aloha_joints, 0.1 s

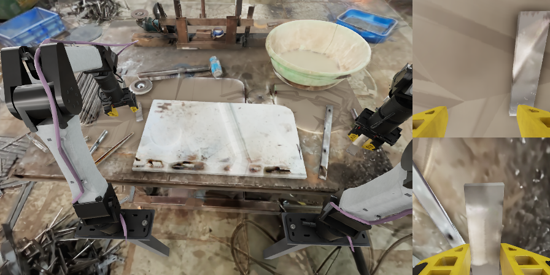R joints -30 85 59 -58 0 15, 230 -425 87, 9 -4 -100, -71 -70 -3, 24. L joints 9 115 85 -55 0 -10, 389 350 42, 8 2 -100, 32 -95 1, 57. Camera -124 8 607, 57 4 -82, 3 -100 -3
[0.152, 2.011, 1.480, -0.956, -0.006, -0.168, 0.60, -0.531, 1.488, 1.033, -1.019, -0.004, 0.262, 0.25]

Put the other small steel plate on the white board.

[0.151, 1.955, 1.493, -0.971, -0.008, -0.168, 0.53, -0.408, 1.395, 0.974, -1.051, -0.003, 0.276, 0.00]
